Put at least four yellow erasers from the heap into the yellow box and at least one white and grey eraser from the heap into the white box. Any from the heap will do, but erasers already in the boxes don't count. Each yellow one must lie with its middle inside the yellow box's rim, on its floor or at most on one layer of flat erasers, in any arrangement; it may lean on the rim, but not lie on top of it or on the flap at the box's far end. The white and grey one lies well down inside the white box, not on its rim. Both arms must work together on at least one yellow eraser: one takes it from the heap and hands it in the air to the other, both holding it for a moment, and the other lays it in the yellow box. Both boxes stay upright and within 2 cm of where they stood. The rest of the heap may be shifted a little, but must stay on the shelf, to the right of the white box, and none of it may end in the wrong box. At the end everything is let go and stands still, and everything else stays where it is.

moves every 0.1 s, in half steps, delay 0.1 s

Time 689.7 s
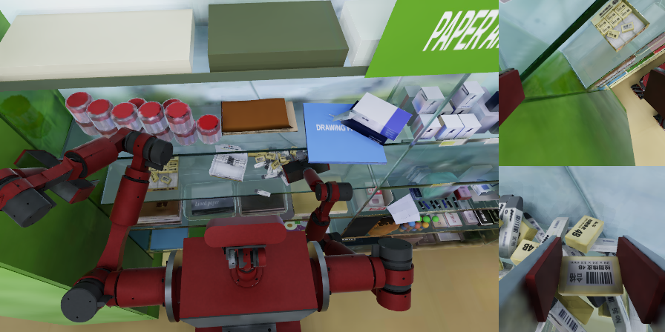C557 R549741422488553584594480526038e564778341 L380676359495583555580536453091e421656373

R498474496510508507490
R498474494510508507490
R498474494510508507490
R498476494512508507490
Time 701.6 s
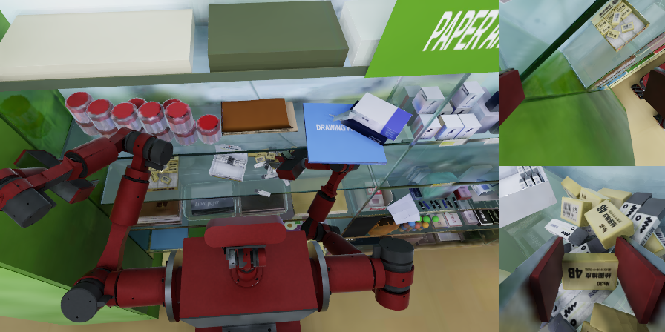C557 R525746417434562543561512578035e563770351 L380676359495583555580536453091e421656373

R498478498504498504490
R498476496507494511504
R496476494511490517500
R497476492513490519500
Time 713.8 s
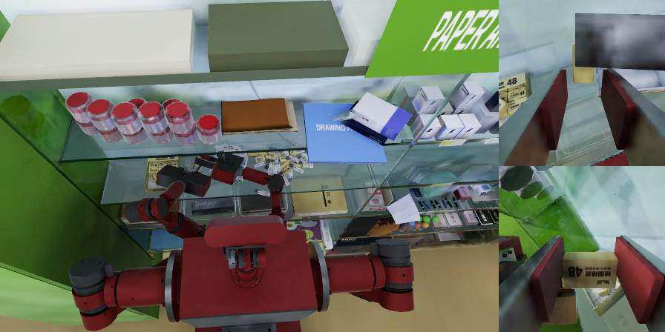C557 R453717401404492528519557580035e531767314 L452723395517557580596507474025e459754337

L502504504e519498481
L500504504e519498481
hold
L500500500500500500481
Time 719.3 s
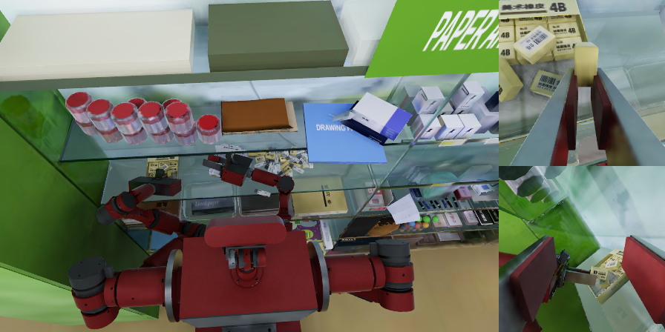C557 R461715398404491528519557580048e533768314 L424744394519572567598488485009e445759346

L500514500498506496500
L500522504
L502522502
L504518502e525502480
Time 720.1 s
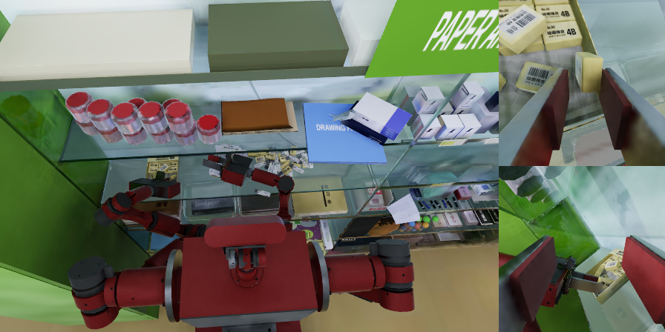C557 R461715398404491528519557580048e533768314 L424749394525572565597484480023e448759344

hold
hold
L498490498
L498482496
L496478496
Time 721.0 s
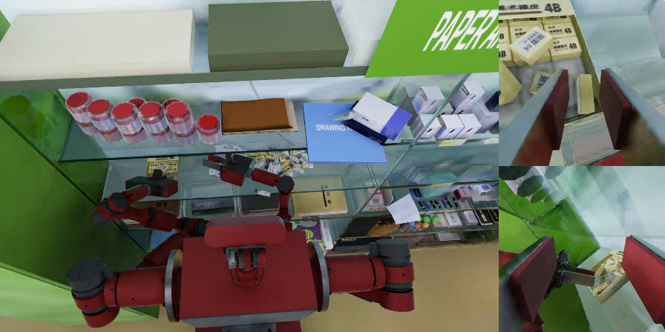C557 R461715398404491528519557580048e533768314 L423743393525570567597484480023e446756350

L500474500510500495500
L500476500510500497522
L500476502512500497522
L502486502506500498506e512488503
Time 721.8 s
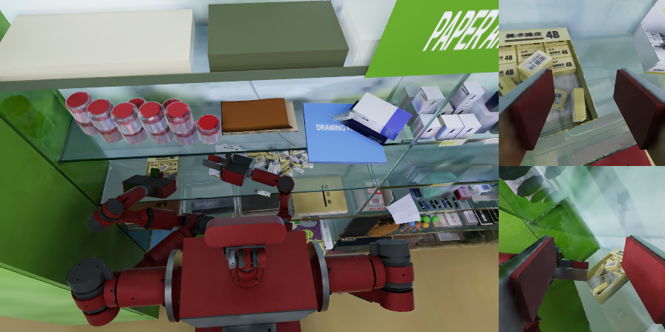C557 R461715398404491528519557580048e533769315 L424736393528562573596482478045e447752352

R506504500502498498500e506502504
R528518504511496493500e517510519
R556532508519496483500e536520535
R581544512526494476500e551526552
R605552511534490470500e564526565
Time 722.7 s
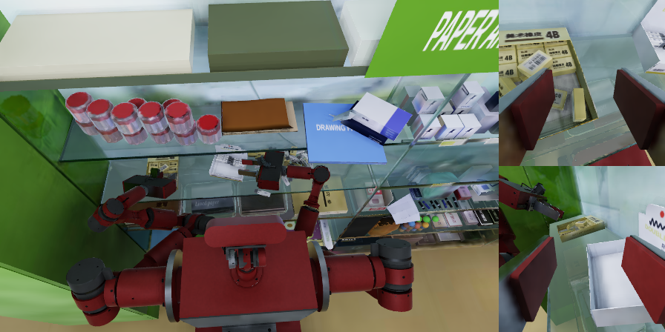C557 R496731400403515517520516597048e554776334 L424736393528562573596482478045e447752352

R635532495534488466500e582502564
R617524492528490472500e571498553
R589518492521492479500e554496538
R552510496513496487500e533496522
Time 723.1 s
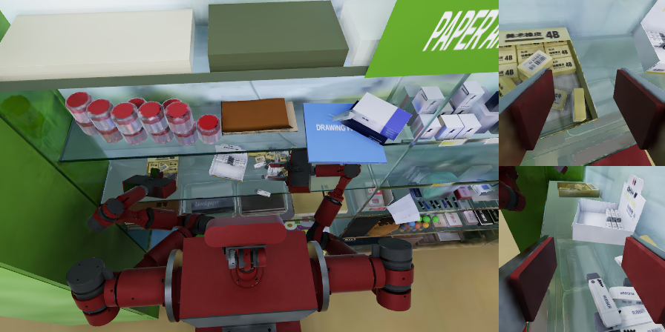C557 R522738398407533515512490599048e569776346 L424736393528562573596483478045e447752352

R520504499504500494500e513498509
R504500498
hold
hold
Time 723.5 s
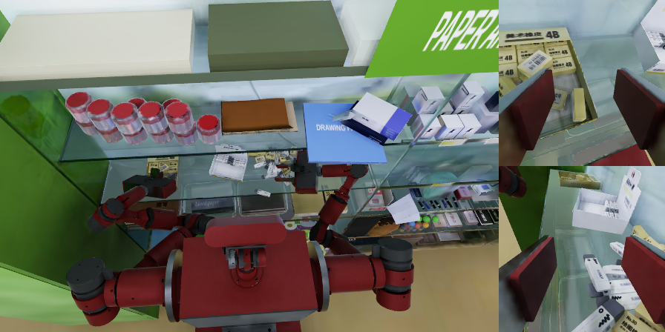C557 R526738398408536516511485598048e572776348 L424736393528562573596483478045e447752352

hold
hold
R498510506499498492481
R495518512497498482481
R495522514497500480494
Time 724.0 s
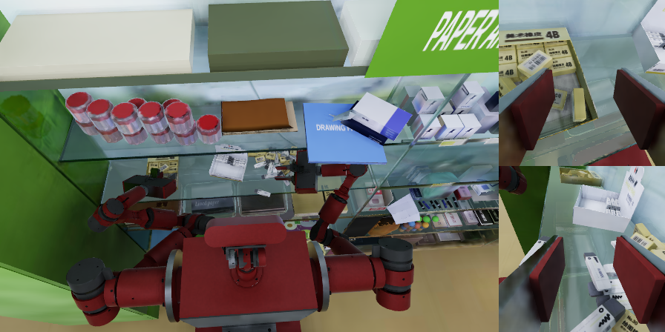C557 R526740398409540515509485598033e573775350 L424736393528562573596483478045e447752352

R497522514497500480500
R497522514498498478500
R495520516498498478500
R495520514497500482500
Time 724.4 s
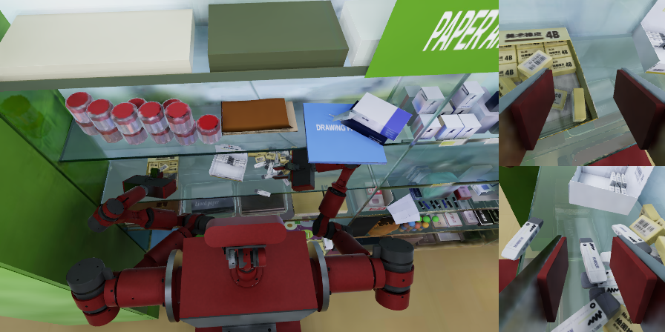C557 R525744401417554513506486599031e575773355 L424736393528562573596483478045e447752352

R495520510497500484500
R491520507499500490500
R489520507
R490518505
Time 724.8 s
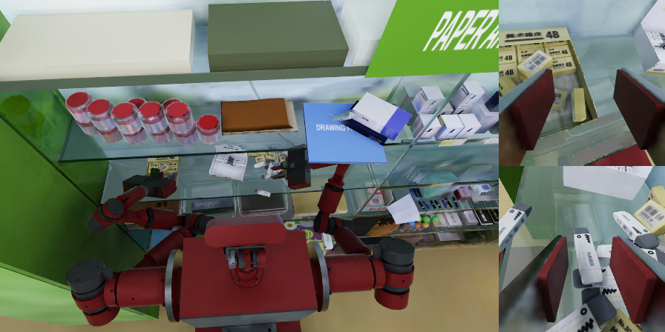C557 R523748403422562512505486599030e576771357 L424736393528562573596483478045e447752352

R492516501
R496508500500500500478
R500502500500500500478
R500500502500500500492
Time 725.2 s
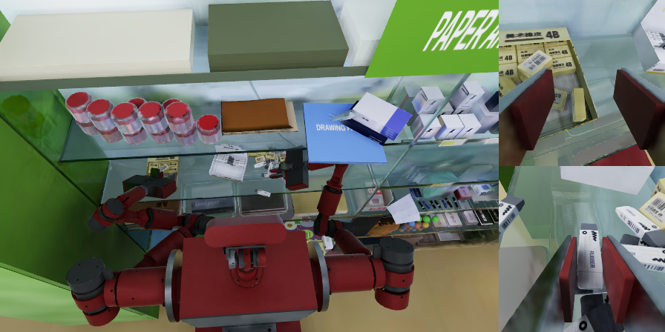C557 R522751404422562512505487599016e576772356 L424736393528562573596482478045e447752352

R500500502500500500493
R500500500500500500493
R500500500500500500493
R500490500
R500482500
R500478500
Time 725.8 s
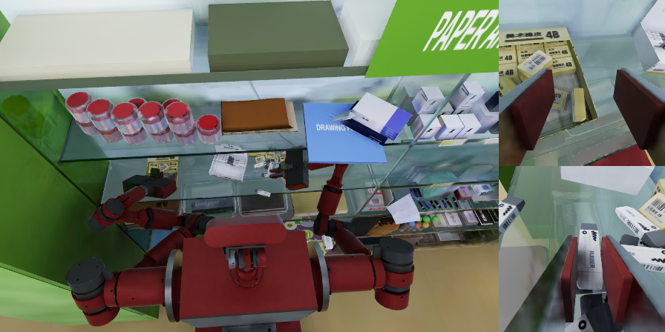C557 R522750404422562512505487599016e576772356 L424736393528562573596482478045e447752352

R500480500500502502490
R498482500500510504490
R498484498499518508490
R498480498501526510490
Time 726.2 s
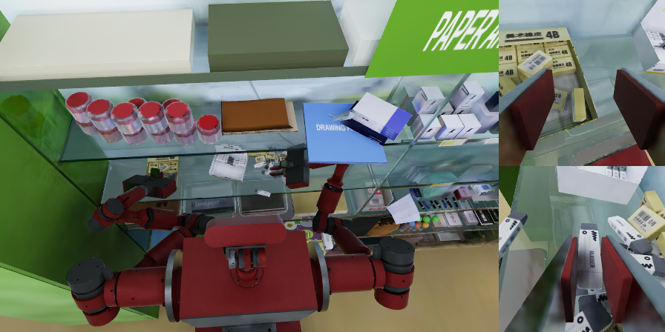C557 R522746404422560516510487599016e574771357 L424736393528562573596482478045e447752352

R498478498501530510490
R498478496503530512490
R498478496503528512490
R498480496501526510490
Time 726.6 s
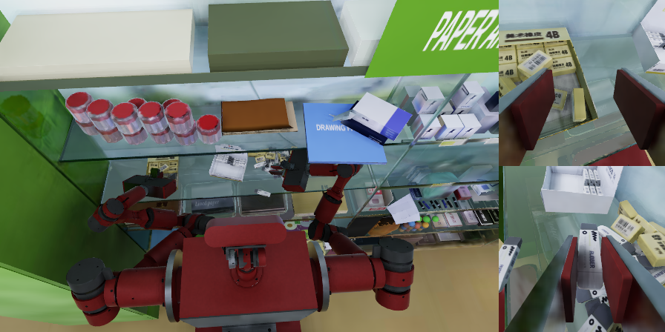C557 R522741403423553534532487594016e570774351 L424736393528562573596482478045e447752352

R498482498499522510490
R498492498500512506490
hold
hold
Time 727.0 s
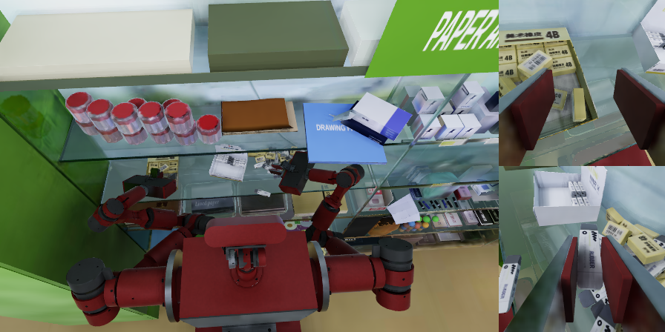C557 R522738403425549544544489589016e567775347 L424736393528562573596482478045e447752352

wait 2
R490498503e500498504
R459494511496500502490e497492510
R423492519490500501490e493488520
R394494523488502501490e488482525
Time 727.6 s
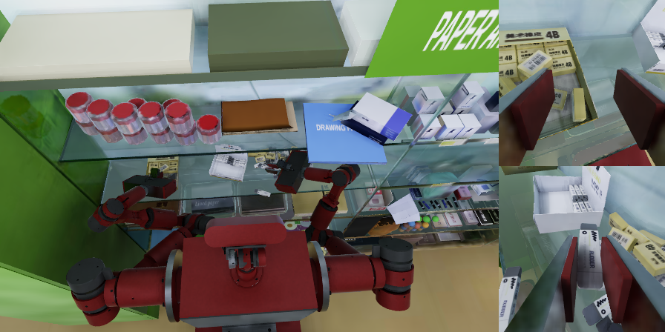C557 R516738405425550543545492589016e566775348 L424736393528562573596483478045e447752352

R380500522490504499490e488482525
R378510518490504497490e490482525
R391516514492506497490e492482526
R415518510494506496490e495486520
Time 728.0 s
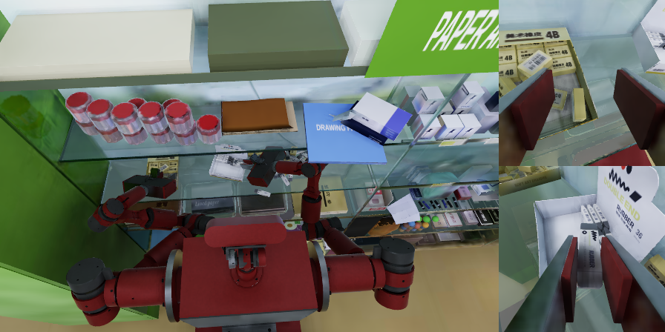C557 R492739409426554541548500588016e564771353 L424736393528562573596483478045e447752352

R450514505e497490514
R482506503e500498504
R496502502
hold
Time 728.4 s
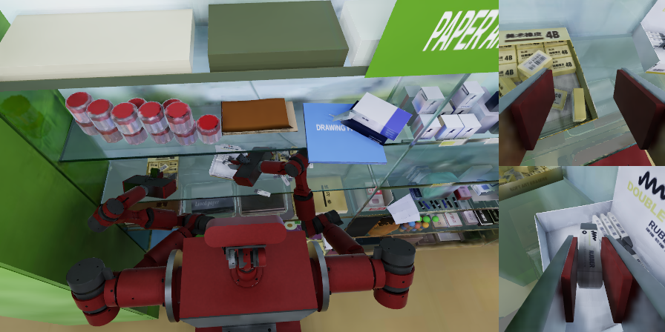C557 R482741410428556541549500587016e563769355 L424736393528562573596483478045e447752352

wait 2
R498510500506496496490
R496522502513492493490
R494524504513490493490
R496524504513492493490
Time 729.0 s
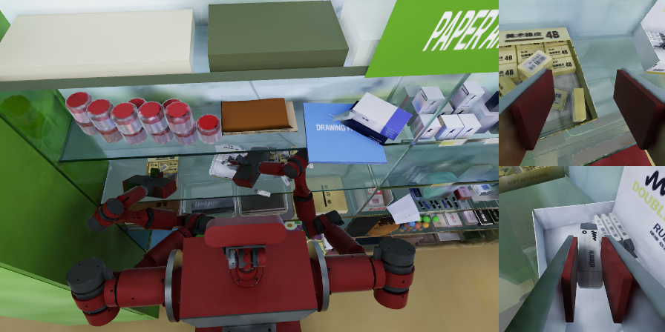C557 R481743410428555541546494589016e565770355 L424736393528562573596483478045e447752352

R496524506506496496490
R494526506
R494522504
R494518504
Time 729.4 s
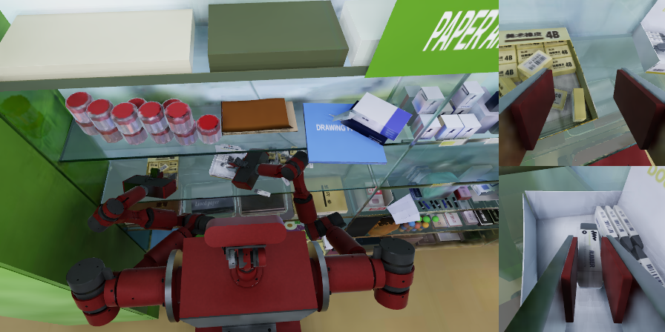C557 R480748411428555542543489590016e567772353 L424736393528562573596483478045e447752352

R498510502500500500514
R500504500500500500512
hold
hold
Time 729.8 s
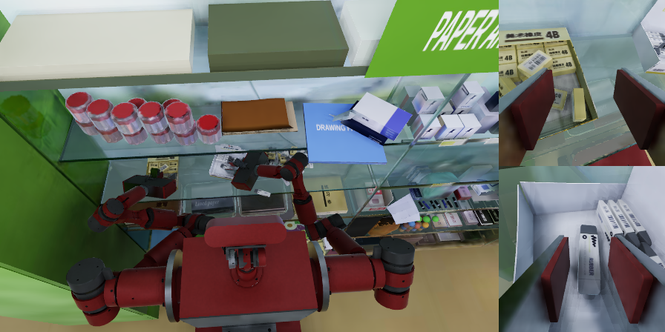C557 R479750411428555541543490590028e568773352 L424736393528562573596483478045e447752352

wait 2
R502490498
R506482496
R508478495
R508478495502500502500
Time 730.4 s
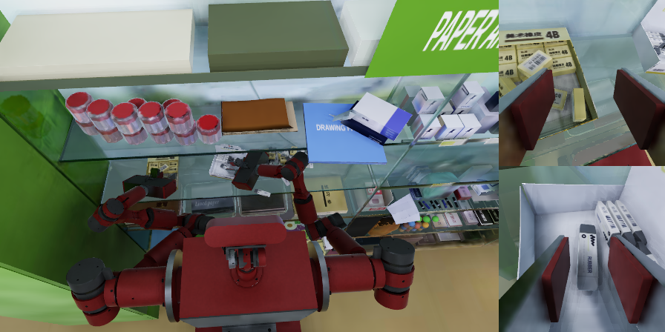C557 R480748411428556541543489590028e568773353 L424736393528562573596483478045e447752352

R508478495504500504500
R511480493504500504500
R511480493504500506500
R511480493504500506500
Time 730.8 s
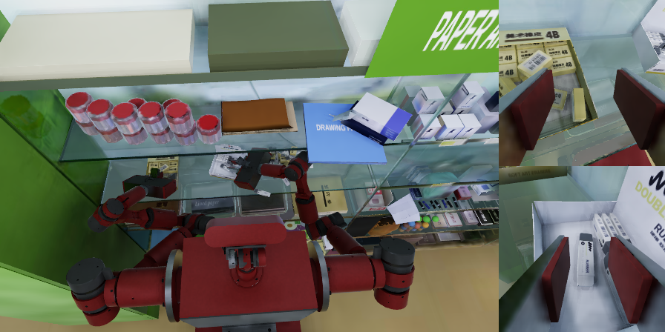C557 R482743409426552543543488589028e568772354 L424736393528562573596483478045e447752352

R513480493502500506500
R512480495502500506500
R510482495504500506500
R511480493504500506500
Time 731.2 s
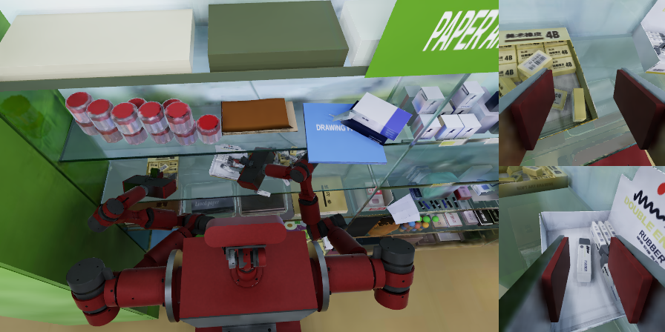C557 R484739408424548544544488589028e569773353 L424736393528562573596483478045e447752352

R513480493504500506517
R513480493504500506517
R506490496
hold
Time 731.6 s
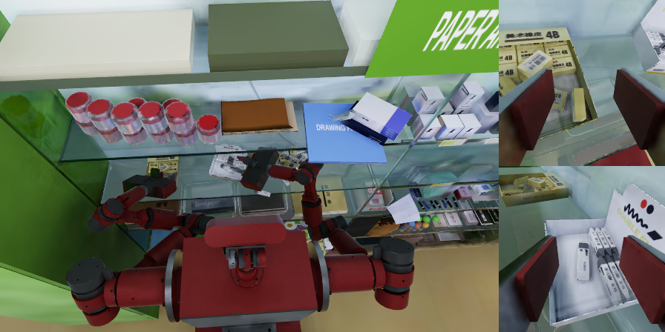C557 R487735407422544545544488589045e570774352 L424736393528562573596483478045e447752352

hold
hold
hold
hold
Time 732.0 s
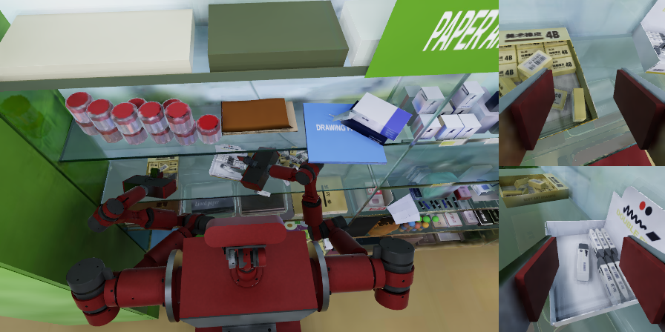C557 R487735407422543545544488589045e570774352 L424736393528562573596483478045e447752352

hold
hold
hold
hold
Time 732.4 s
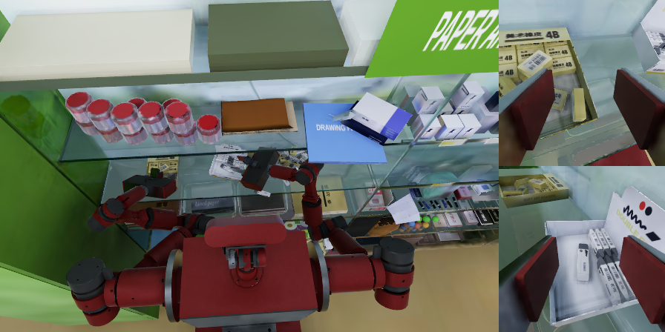C557 R487735407422543545544488589045e570774352 L424736393528562573596483478045e447752352

hold
hold
hold
hold
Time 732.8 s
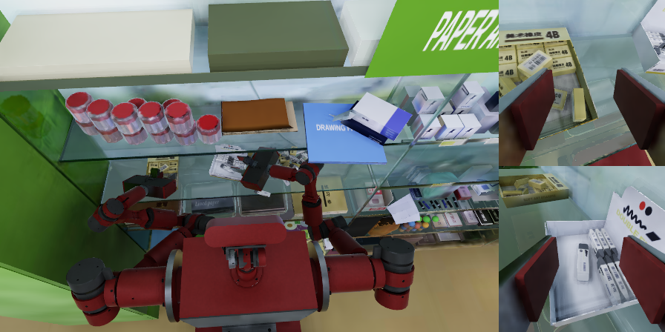C557 R487735407422543545544488589045e570774352 L424736393528562573596483478045e447752352

done
